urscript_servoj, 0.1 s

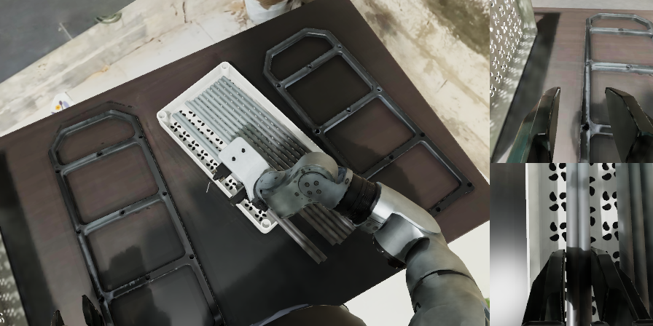R joints -49 -29 27 4 81 64 -44, 317 -85 33, 47 13 -87, 26 -97 -1, 16. L joints 27 50 6 -43 -51 12 24, 240 228 118, 92 3 -39, 4 -100 0, 36. Camera 126 14 729, 31 -16 -94, -46 -89 0
servoj([-0.8553, -0.5099, 0.4699, 0.0624, 1.4215, 1.1230, -0.7699]) # right
rq_move(204) # right
servoj([0.4678, 0.8751, 0.1010, -0.7466, -0.8921, 0.2171, 0.4197]) # left
rq_move(144) # left

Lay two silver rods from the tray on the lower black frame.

servoj([-0.8560, -0.5089, 0.4701, 0.0623, 1.4224, 1.1239, -0.7738]) # right
rq_move(255) # right
